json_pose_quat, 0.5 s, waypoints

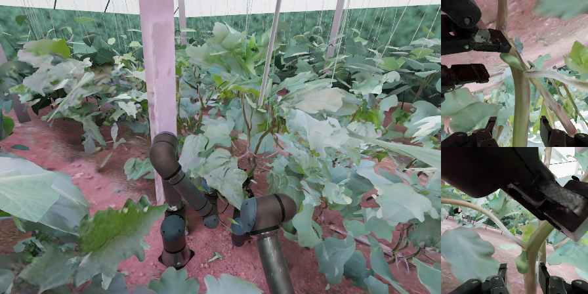R 457 226 235, 90 42 5, 40 -88 25, 42. L 490 217 320, 95 -28 -17, 32 86 40, 56. Camera -542 -281 1079, 74 50 -45, 56 -83 0
{"right": {"position": [0.457, 0.226, 0.235], "rotation": [0.068, -0.649, -0.233, -0.721], "gripper": 0.042}, "left": {"position": [0.490, 0.217, 0.320], "rotation": [0.642, 0.263, 0.719, 0.042], "gripper": 0.056}}

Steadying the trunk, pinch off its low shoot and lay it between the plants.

{"right": {"position": [0.466, 0.231, 0.236], "rotation": [0.091, -0.647, -0.201, -0.730]}, "left": {"position": [0.497, 0.215, 0.320], "rotation": [0.642, 0.262, 0.719, 0.041]}}
